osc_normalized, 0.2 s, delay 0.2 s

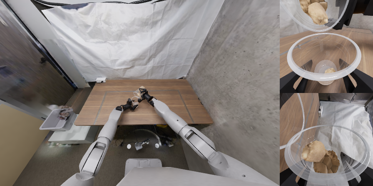R 750 52 185, 76 64 -6, -3 13 99, 76. L 675 108 60, 56 -80 -21, -82 -57 0, 76. Base. Camera 158 61 831, 66 0 -75, 0 -100 1

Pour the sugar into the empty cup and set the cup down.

[-0.011, 0.004, 0.007, -0.035, -0.027, -0.003, -0.63, 0.000, 0.000, 0.000, 0.000, 0.000, 0.000, -0.63, 0.000, 0.000, 0.000]
